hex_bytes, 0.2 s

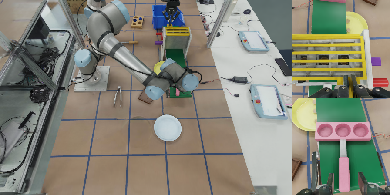R 217 840 564, 6 87 50, 99 0 -12, 42. L 174 716 1046, -1 93 -36, -100 0 2, 8. Camera 998, 0 87 50, 100 1 0

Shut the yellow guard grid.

8008008008008008008507F180181E800800800E91
